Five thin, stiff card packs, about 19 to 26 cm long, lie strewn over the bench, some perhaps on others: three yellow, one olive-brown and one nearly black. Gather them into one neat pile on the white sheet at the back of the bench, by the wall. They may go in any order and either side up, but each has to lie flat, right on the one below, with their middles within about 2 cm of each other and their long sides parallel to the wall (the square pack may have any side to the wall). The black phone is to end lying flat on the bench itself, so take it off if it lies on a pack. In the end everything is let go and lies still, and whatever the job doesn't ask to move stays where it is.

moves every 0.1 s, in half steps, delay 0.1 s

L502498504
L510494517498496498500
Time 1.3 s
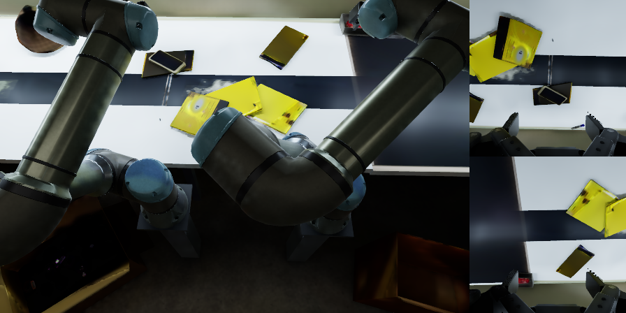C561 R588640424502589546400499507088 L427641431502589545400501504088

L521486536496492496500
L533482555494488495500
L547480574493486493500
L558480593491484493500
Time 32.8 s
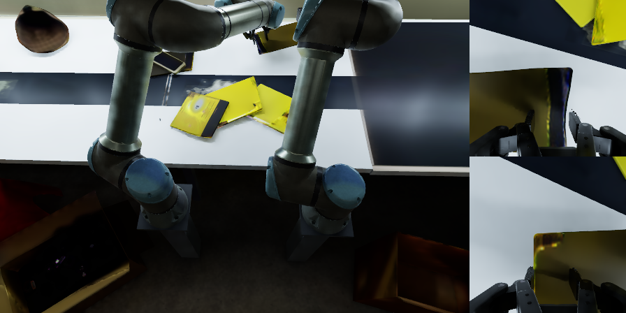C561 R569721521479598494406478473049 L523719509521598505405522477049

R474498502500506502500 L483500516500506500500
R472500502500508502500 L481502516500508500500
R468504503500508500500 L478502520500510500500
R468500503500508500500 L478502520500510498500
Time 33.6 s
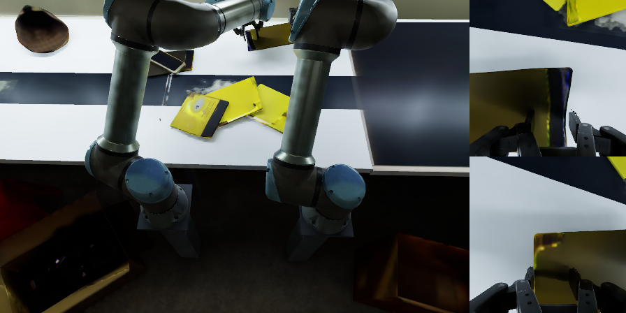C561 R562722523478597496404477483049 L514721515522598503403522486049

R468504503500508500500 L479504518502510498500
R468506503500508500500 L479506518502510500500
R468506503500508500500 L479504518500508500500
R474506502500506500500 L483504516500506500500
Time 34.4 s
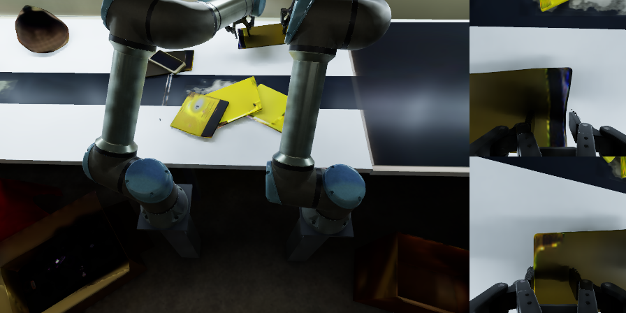C561 R554724524478597498403478492049 L506723520522598501403522496049

R468510505500508500500 L479508518500510498500
R472508502 L483506516500508498500
R472510502498506502500 L483506514500506498500
R472512502500506502500 L483506514500506500500
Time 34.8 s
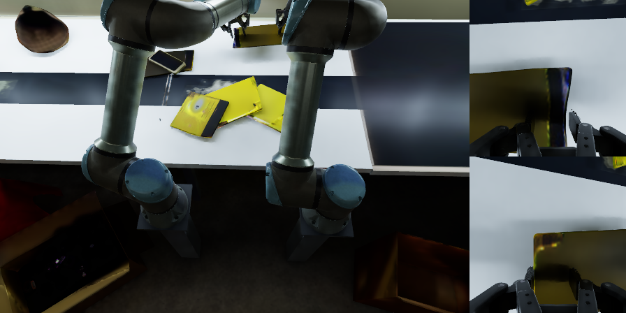C561 R550725525478598499403478497049 L502725523522598499402522500049

R468514505500506502500 L479510516500508500500
R468512505500506500500 L479510518500508498500
R466510505500506500500 L479510518502508498500
R472508506 L483508514502506498500
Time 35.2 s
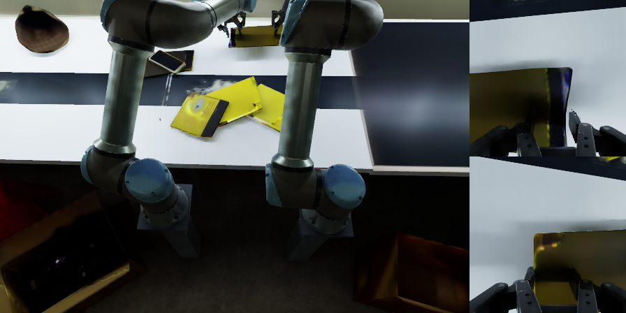C561 R545728525478597500403478501049 L497727526522598499403522504049

R472510506500504500500 L485508513500506500500
R470514505 L483510516
R468514507500506502500 L479512516500506500500
R468514507 L479514514500506498500
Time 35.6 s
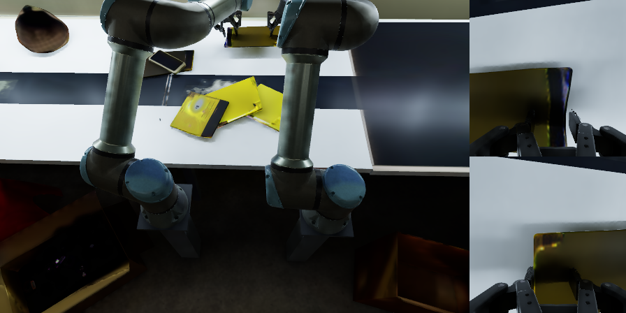C561 R541730526478598501403478504049 L493729529522598498403522507049

R468512507500506502500 L479512516500506498500
R472512504 L485510513
R472512506 L485512511500504500500
R473514508500502500500 L483514510
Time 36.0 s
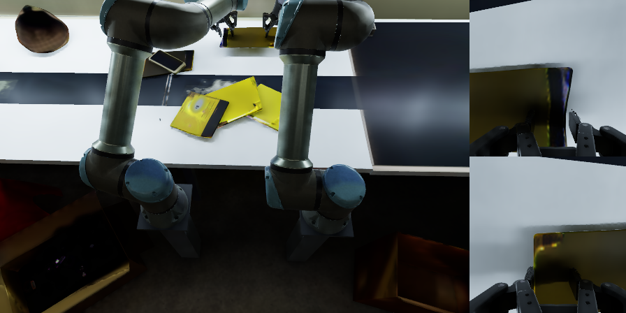C561 R537732527477597501403477507049 L489731532522598497403522510049

R469516511 L479516512
R473514510 L483514512502502498500
R475516508 L485516511
R475518508 L487516509
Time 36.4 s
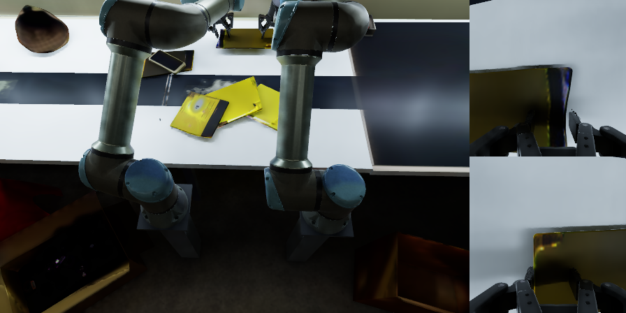C561 R532735529478597501403478508049 L485734534522598497403522512049

R477518508 L486520505
R479516508 L491516507
R484514505 L494514505
R486512503 L498512502
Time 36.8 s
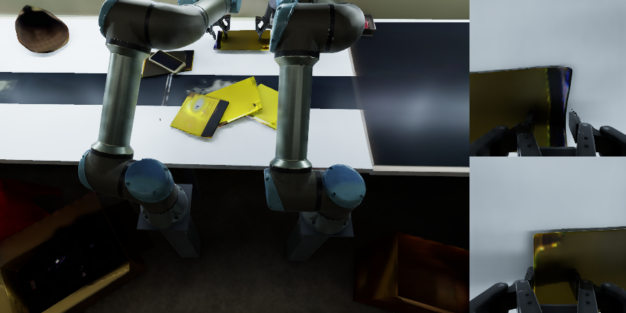C561 R529738530478597501403478508049 L482737535522598497403522512049

R490508503 L502508502
R492506501 L502508500
R494504501 L504506500
R494504501 L504504500
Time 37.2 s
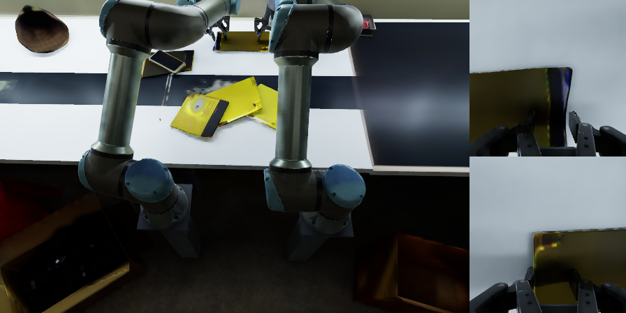C561 R529740531478597501403478508049 L481739535522598498403522512049

R498502500 L500502500
R502502498 L496502500
R506500497 L492500501
R510498499 L490500501
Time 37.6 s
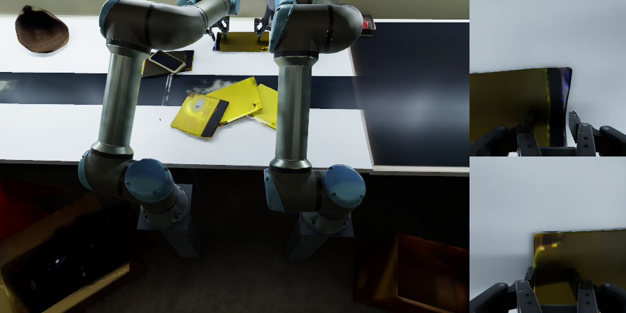C561 R529741530478597501403478508048 L481739535522597498403522512049

R514486501 L488492501
R514480501 L488484501
R514462501 L488464501
R512450501 L488448503
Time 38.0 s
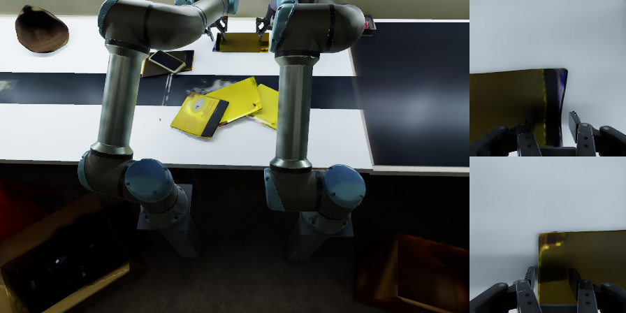C561 R531739530477597501403477508048 L479738535522597497403522512049

R512432503 L488436503
R512430501 L488432503
R510452501 L492452503
R506476501 L496476502
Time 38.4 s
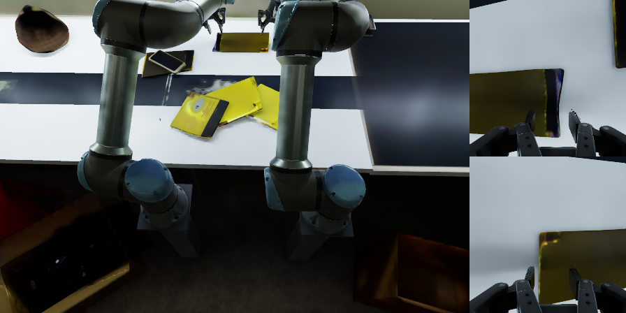C561 R532729530477597501403477508048 L477728535522597497403522512049

R504492504 L500494502
R502494502 L500494500
R502494502 L500496500
R502496502 L500496500
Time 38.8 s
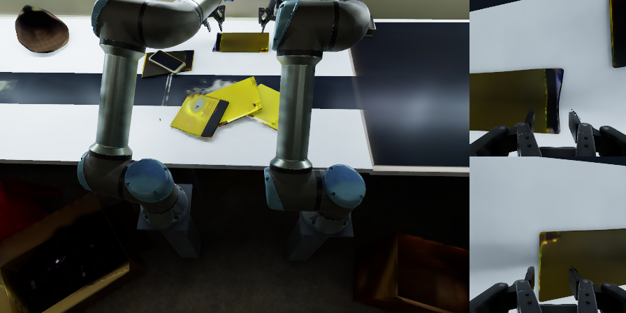C561 R533728530477597501403477508048 L477727536522597497403522512049

R502496502 L500496502
R502496502
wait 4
L494500497498498500500
L477502492496488502500
L454504482497476506500
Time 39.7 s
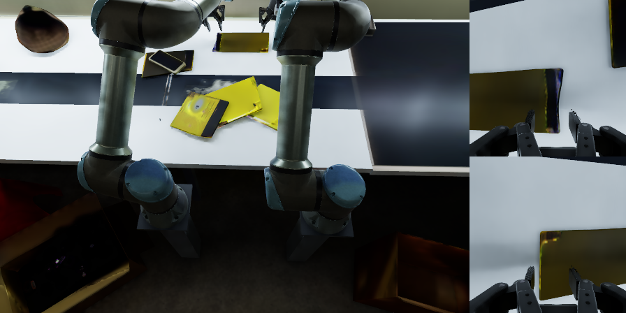C561 R533727530477597501403477508048 L476726535522597497403522510049

L431508472495462510500
L412510459493452513500
L399512451493444513500
L390514439493440513500
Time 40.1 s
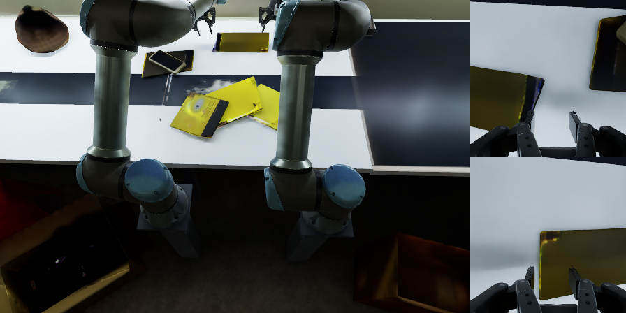C561 R533727530477597501403477508048 L461728529516599499403515481049

L386514434493436513500
L385514428493434515500
L389514423495436514500
L399512420497440514500
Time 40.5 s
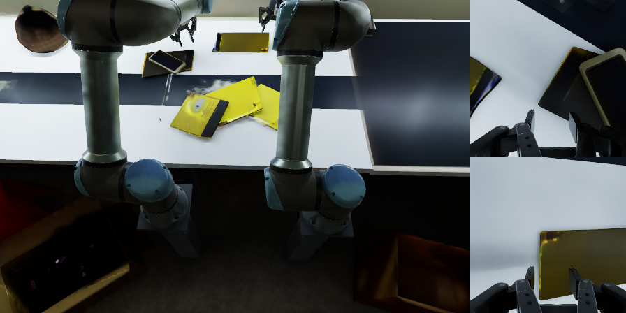C561 R533727530477597501403477508048 L440730515507600499418505443049

L411512425499446510500
L426510436499454510500
L444510451499466508500
L465506469501480506500
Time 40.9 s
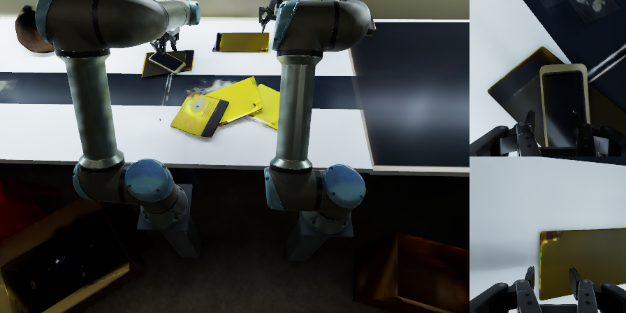C561 R533727530477597501403477508048 L426732503501600500438500421049

L485504485500490502500
L495502494
hold
hold
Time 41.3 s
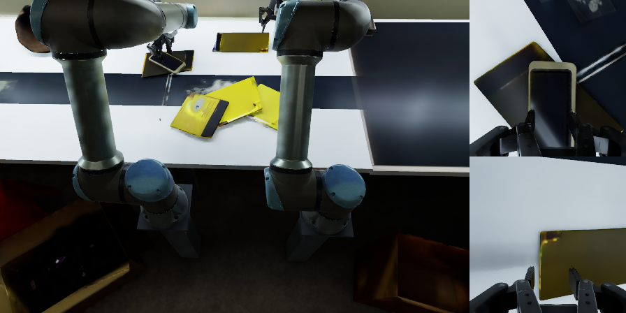C561 R533727530477597501403477508048 L424732501500600500442500419049

hold
L500510500500502500539
L498516502500502500539
L498518504500502500538
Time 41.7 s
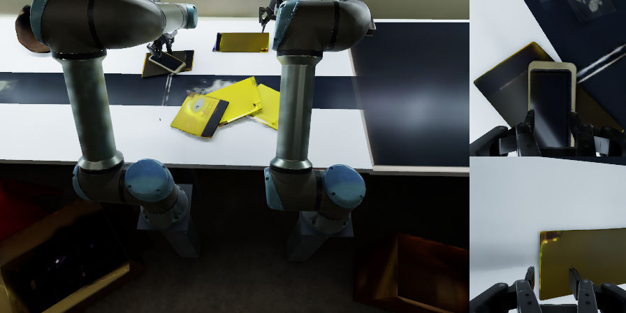C561 R533727530477597501403477508048 L424733502500600500441500419057

L500514502498500500524
L500510500500500500511
L500510500
L500512500
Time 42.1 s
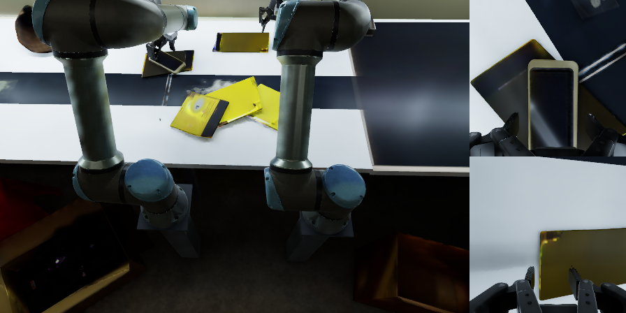C561 R533727530477597501403477508048 L424735502500600500441500419088

L500514500
L500516500
L500516498
L500514500
